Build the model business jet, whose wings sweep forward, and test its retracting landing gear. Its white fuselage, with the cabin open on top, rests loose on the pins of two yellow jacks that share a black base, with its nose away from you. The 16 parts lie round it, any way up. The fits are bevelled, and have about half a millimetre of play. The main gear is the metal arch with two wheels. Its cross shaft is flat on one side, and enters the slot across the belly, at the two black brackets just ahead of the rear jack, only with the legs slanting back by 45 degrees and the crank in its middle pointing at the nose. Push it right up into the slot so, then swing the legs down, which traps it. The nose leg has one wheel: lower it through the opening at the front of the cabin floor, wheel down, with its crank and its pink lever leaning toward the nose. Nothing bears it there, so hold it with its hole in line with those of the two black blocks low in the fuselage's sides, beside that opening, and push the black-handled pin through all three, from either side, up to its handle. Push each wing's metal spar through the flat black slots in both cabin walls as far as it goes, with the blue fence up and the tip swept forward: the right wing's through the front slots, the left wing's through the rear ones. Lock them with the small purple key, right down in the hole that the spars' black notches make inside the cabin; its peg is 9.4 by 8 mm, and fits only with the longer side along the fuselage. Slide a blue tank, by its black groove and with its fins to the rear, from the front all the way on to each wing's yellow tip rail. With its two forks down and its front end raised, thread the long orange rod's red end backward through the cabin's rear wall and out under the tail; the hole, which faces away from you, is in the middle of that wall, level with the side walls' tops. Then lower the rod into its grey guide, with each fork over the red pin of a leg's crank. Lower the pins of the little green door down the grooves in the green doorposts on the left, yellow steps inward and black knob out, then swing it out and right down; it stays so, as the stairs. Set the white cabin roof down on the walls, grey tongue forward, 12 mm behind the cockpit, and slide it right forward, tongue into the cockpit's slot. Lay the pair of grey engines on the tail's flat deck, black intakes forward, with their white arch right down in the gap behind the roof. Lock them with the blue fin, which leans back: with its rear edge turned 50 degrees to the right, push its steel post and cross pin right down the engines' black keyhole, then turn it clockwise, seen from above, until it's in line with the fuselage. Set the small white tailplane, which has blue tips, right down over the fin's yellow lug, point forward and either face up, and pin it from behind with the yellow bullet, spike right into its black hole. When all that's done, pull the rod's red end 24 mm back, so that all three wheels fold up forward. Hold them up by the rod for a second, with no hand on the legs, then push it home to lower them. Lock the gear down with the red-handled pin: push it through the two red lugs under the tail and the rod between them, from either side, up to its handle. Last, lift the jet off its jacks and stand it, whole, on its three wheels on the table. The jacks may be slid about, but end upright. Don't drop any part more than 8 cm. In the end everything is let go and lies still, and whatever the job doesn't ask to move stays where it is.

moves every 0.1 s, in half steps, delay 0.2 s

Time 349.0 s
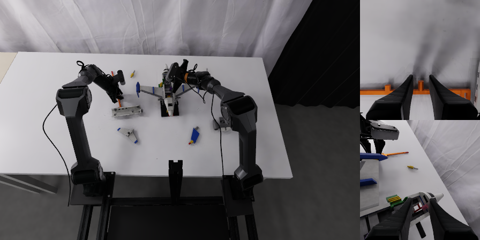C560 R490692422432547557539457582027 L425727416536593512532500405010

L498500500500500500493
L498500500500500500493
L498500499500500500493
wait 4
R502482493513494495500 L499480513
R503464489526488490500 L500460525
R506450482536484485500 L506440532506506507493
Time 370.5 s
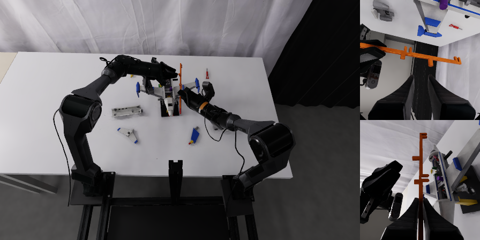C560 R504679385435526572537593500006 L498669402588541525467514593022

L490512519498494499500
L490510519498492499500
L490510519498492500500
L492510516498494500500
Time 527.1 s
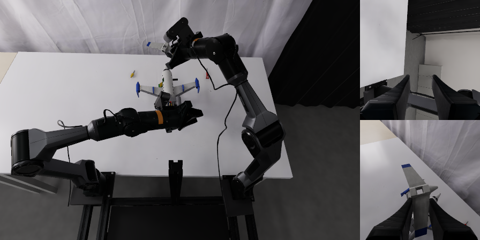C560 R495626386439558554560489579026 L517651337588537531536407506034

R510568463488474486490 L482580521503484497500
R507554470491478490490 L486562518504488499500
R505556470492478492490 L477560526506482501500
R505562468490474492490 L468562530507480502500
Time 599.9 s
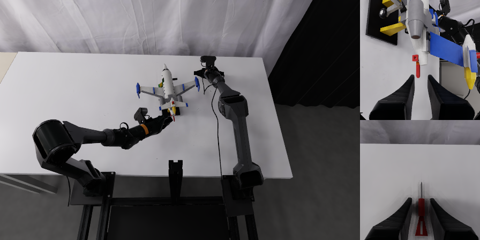C560 R545728459504571571600499496027 L492696360568544558549413508020

hold
hold
hold
R502502500500500498472
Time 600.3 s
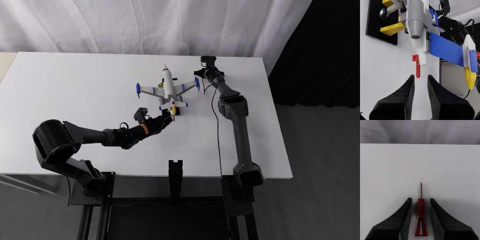C560 R545728459504571571600498496027 L492696360568544558549413508020

R502502500500500498472
R502502500500500500486
R501502498500500500492
R502502500500500498492
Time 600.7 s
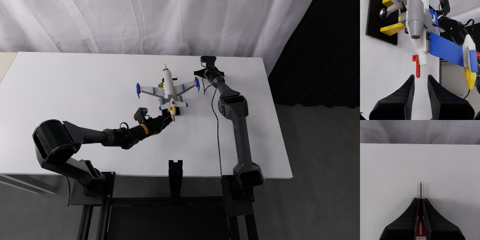C560 R545728459504571571600498496008 L492696360568544558549413508020

R502502500500500500492
R500500500
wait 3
L495504495509508512500
L490506492516516525500
L487508487525522535500
L484510485526524539500
L483510488528524541500
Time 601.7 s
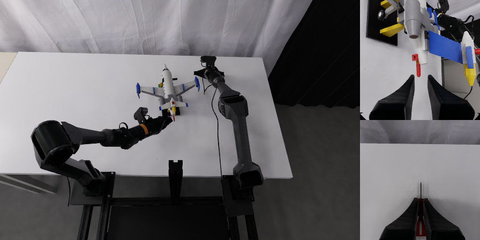C560 R545728459504571571600498496008 L491696358568547556559419497020

L483512488528524541500
L483512488528524541500
L483512488526522541500
R504478499500500498492 L484512485526524541500
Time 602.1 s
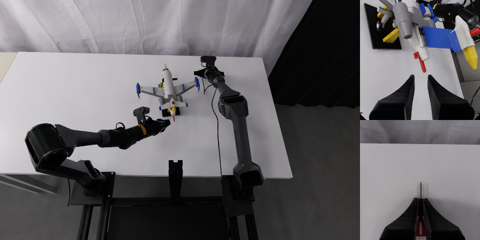C560 R545728459504571571600498496008 L488697357564553556573436477020

R506452499501498498492 L486512483526524541500
R526438498507488486492 L486510485526524539500
R543424498515480476492 L486510485526524539500
R552428496519472469492 L484510485526524539500
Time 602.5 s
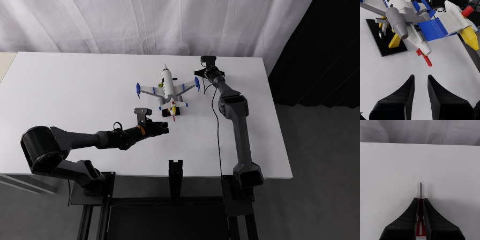C560 R547725458505571570600495498008 L485698356560557556580454461020

R552432496521468466492 L484510483526526541500
R545436491522464464492 L484510483526526541500
R539438484522462464492 L486512483526524541500
R530440478520462464492 L486512485526524541500
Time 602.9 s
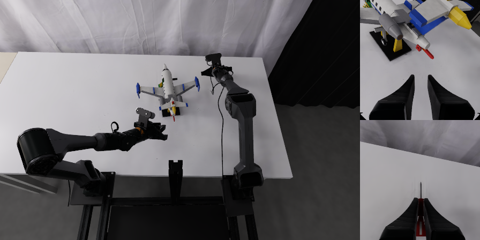C560 R557717455504564577596476514008 L483698354555562557580481443020

R524440474520460464492 L485510487526524539500
R518444465518458465492 L482506492528522539500
R513448460519458467492 L482506492528522539500
R507452451517458469492 L481506490530522540500
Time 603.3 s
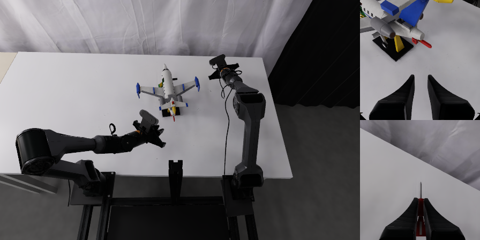C560 R563711451500559581587460529008 L481700351550564558574503433020

R501454446517456469492 L481506490528522541500
R493458438518454471492 L481506490528522541500
R488462433518454471492 L482506492528522541500
R482466426516454473492 L480506493528522539500
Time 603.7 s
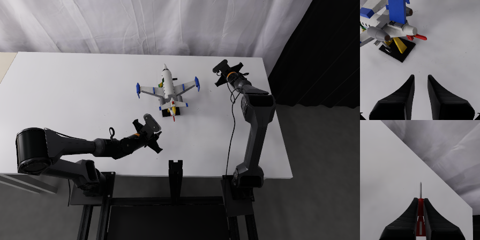C560 R565706440488554583568443546008 L479700349543565562559531426020

R479468421517454475492 L480506493528522539500
R480472443513466485492 L486504495521516528500
R476476442513468487492 L486504495519514526500
R472478435511466487492 L486506495519514526500
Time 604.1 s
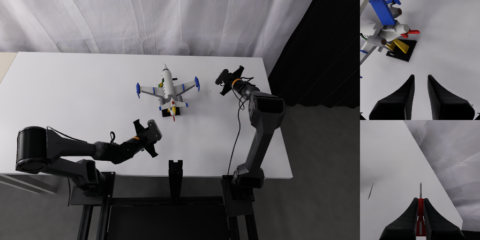C560 R563704429477552582549433556008 L477701348539564566544549425020

R475480438512468489492 L486506495516514525500
R472480433512466489492 L486508495517514527500
R468482425512466491492 L486508493519514526500
R467482424512466491492 L486508493519514528500
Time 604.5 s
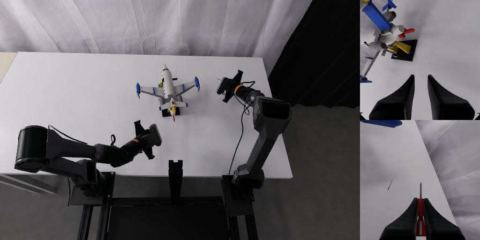C560 R561703419467550580536429560008 L475701347537563568532560427020

R464482420513466493492 L489508497513508521500
R462482419511468495492 L492508500507504513500
R461482417511468495492 L494508499504500507500
R469484440510474498492 L496508499501500506500
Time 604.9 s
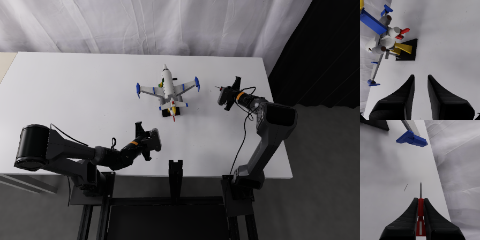C560 R556702406455549575522425562008 L474700346536561571522568430020

R469486440510476498492 L496508501
R465486430510474500492 L496508501
R460486419510472500492 L498506500
R468486436511476502492 L498504500
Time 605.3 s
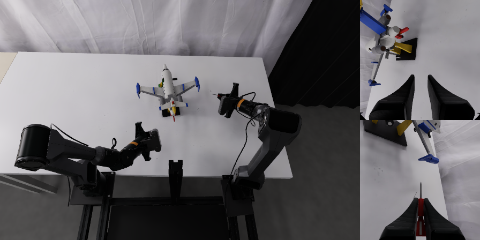C560 R552701395446547570513423562008 L474701346535561571521569430020

R459486440511476502492
R450484438511476503492
R440484432513474503492
R451486448511478503492
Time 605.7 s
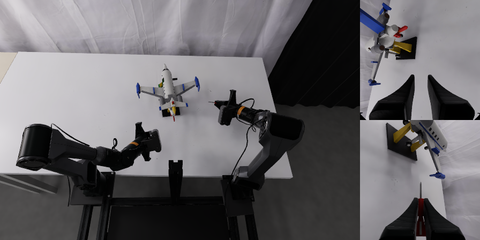C560 R546700384437544564505420560008 L474701346534561571520569431020

R437488462511480503492
R422490474512480505492
R408490475514478505492
R431488486512486505492
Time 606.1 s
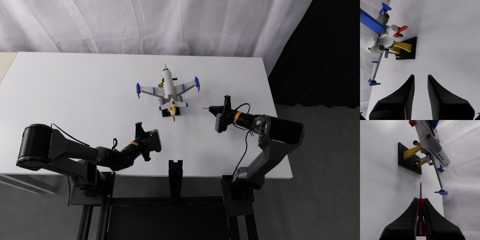C560 R537699377430541558498417556008 L474701346534561571520569431020

R436494489507490504492
R436500489505492505492
R436504489505492503492
R444508491503494503492
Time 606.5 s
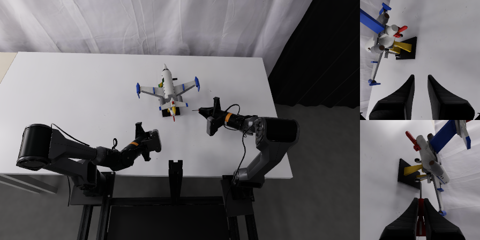C560 R525698374424537554494414550008 L474701346534561571520569431020

R457508494500496502492
R466508496
R472506496
R477508497500500500492
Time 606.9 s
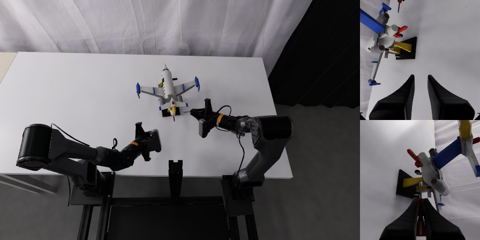C560 R516699373422535551493413548008 L474701346534561571520569431020

R481508496
R483508496
R483506496
R483508496
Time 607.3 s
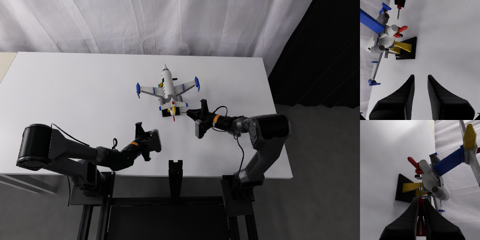C560 R513699372421534551492412547008 L474701346534561571520569431020

R487508497
R494508499
R498508500
R500508500
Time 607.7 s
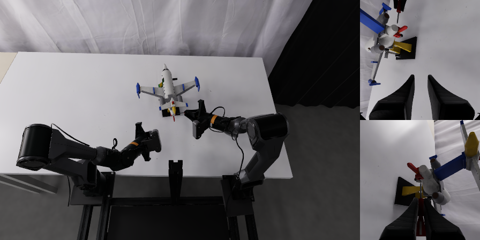C560 R511699372421534551493412547008 L474701346534561571520569431020

R498506499
R498506500
R500506500
R500504500
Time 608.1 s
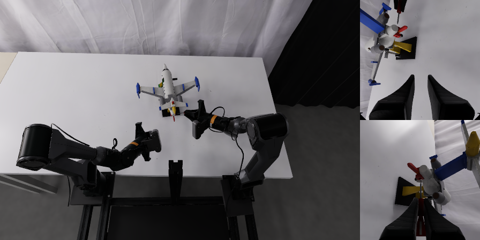C560 R511699372421535551493412548008 L474701346534561571520569431020

hold
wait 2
R496502499
R489502498
R492500500
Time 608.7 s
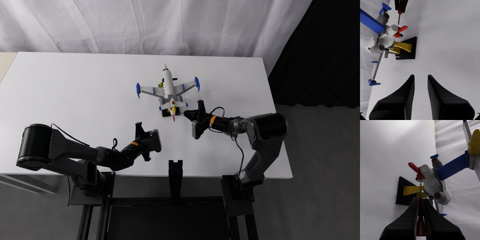C560 R511700372422535551493413548008 L474701346534561571520569431020

R496500501
hold
hold
R499496502
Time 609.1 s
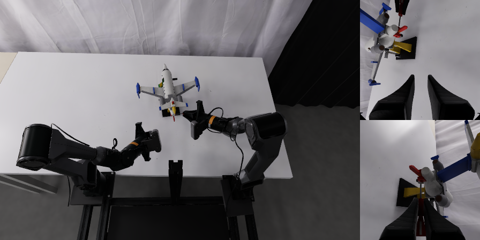C560 R510700371422535551492413549008 L474701346534561571520569431020

R499496502
R499496502
R499494502
R499494502
R499496502
R499494502
R499496502
R499496502
hold
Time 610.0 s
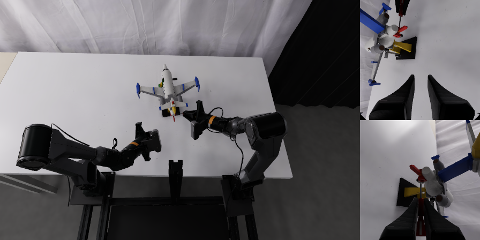C560 R510700372422535551492413549008 L474701346534561571520569431020

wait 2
R496498499
R492498500
R490498500
R490496500
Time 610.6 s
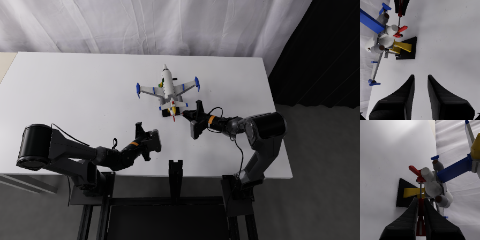C560 R509700372422535551492413549008 L474701346534561571520569431020

R494498499
hold
hold
hold
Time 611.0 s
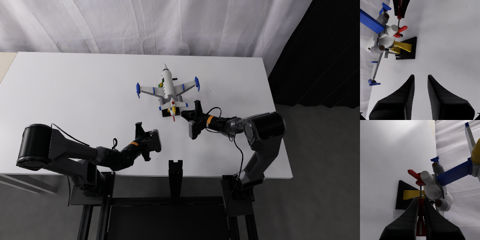C560 R508700371422535551493413549008 L474701346534561571520569431020

R498500500
R494500499
R490500500
R489500498
R489500498
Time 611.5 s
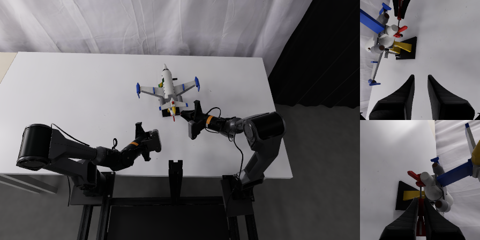C560 R507700371422535551493413549008 L474701346534561571520569431020

R489500498
R492500500
hold
hold
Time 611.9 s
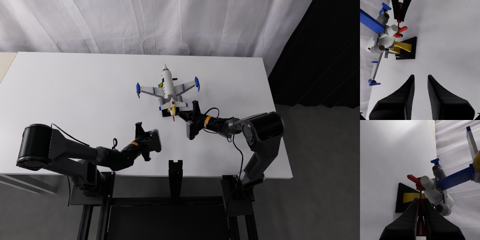C560 R505700371422535551493413549008 L474701346534561571520569431020

hold
hold
R496500499
R489500498
R487502499
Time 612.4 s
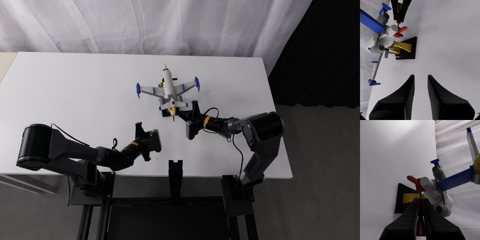C560 R505700371422535551493413549008 L474701346534561571520569431020

R485502499
R485502497
R485502497
R489502498
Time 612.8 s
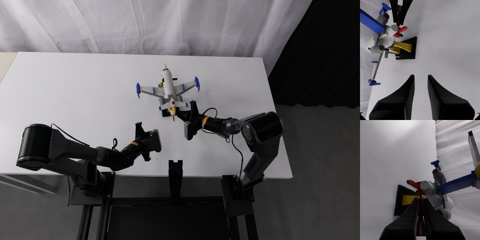C560 R502700371422536552492413548008 L474701346534561571520569431020

R494502499
R496502501
hold
hold
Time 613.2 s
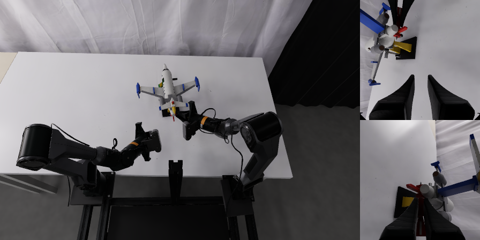C560 R502700371422536552492413548008 L474701346534561571520569431020

hold
hold
hold
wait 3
R500500498500498500514
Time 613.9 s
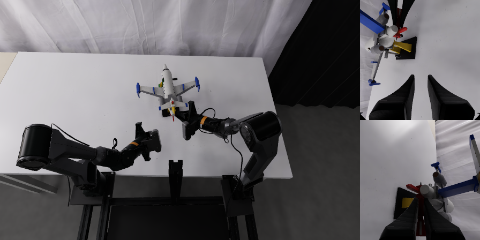C560 R501700371422535551492413548008 L474701346534561571520569431020

R500500498500498500507
hold
hold
hold
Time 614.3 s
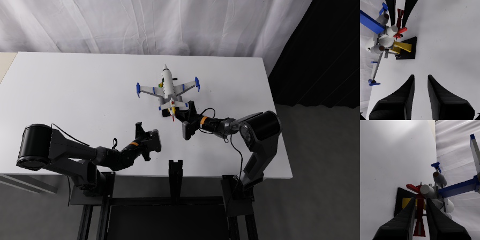C560 R501700371422535551492413548016 L474701346534561571520569431020

hold
hold
R513490493
R525482486
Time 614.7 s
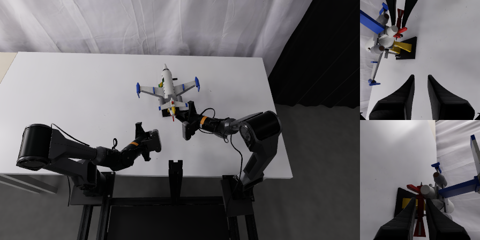C560 R501700370422535551492413548016 L474701346534561571520569431020

R534474478
R535472473
R524482480
R514494488
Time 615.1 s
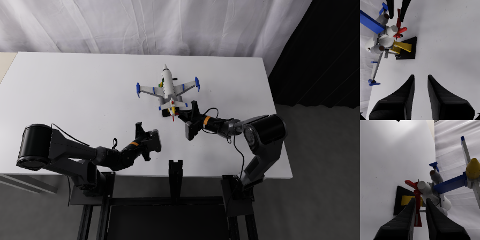C560 R505696368421534551493412548016 L474701346534561571520569431020

R509502494
R507502496
R507502496
R505504497
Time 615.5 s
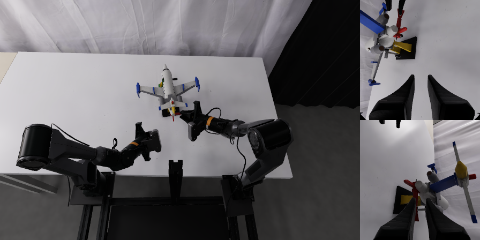C560 R506695367420534550493412548016 L474701346534561571520569431020

R505504497
R503502497
hold
hold
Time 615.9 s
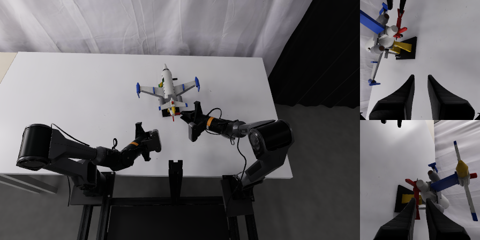C560 R507695367421535551492413548016 L474701346534561571520569431020

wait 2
R518492488
R537484475
R552478485498506499500
R557476499495512495500
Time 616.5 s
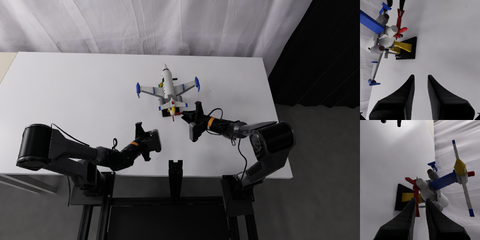C560 R511693365422535552493413548016 L474701346534561571520569431020

R548478536493522496509
R538482563490532494509
R525484570491530496506
R525476576492534500508
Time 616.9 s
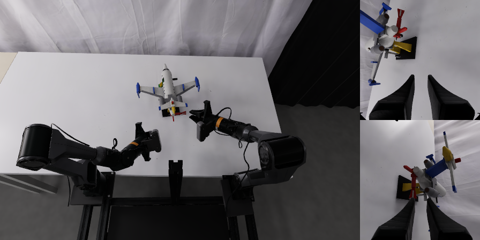C560 R519691370430540559495415552023 L474701346534561571520569431020

R524472581490538502507
R518476566491532504500
R520474567489536507508
R523472571485540508508
